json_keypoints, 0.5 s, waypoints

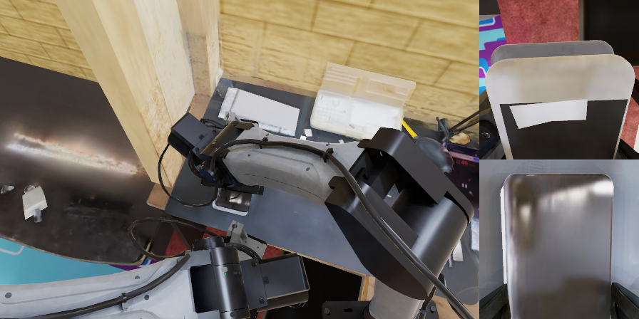R 279 12 24, 33 -11 -94, -21 -98 4, 71. L 35 38 85, 0 0 -100, -41 -91 0, 60. Camera 0 15 703, 42 -1 -91, -2 -100 0
{"right": {"points": [239.2, 25.1, 136.7, 288.6, 56.5, 22.5, 269.8, -32.2, 26.1]}, "left": {"points": [34.2, 37.8, 205.2, 18.3, 1.7, 85.1, 50.9, 74.8, 85.4]}}

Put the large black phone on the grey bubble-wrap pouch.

{"right": {"points": [240.2, 26.9, 164.3, 287.6, 40.4, 52.0, 277.1, -8.8, 53.0]}, "left": {"points": [34.2, 37.9, 205.3, 26.6, 20.0, 85.3, 42.7, 56.2, 85.4]}}
